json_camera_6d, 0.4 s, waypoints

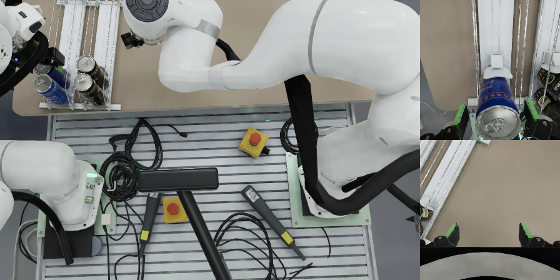R -151 -268 881, -16 -12 98, 91 -41 10, 80. L -460 -197 946, 0 23 97, 100 -4 1, 78. Camera 992, 1 -23 -97
{"right": {"position": [-0.151, -0.268, 0.881], "rotation": [-0.385, -0.906, -0.177, 0.909, -0.406, 0.096], "gripper": 0.080}, "left": {"position": [-0.460, -0.197, 0.946], "rotation": [-0.041, -0.973, 0.226, 0.999, -0.040, 0.008], "gripper": 0.078}}

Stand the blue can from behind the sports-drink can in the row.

{"right": {"position": [-0.151, -0.268, 0.881], "rotation": [-0.385, -0.906, -0.178, 0.909, -0.405, 0.097], "gripper": 0.081}, "left": {"position": [-0.460, -0.197, 0.946], "rotation": [-0.041, -0.973, 0.227, 0.999, -0.041, 0.008], "gripper": 0.019}}
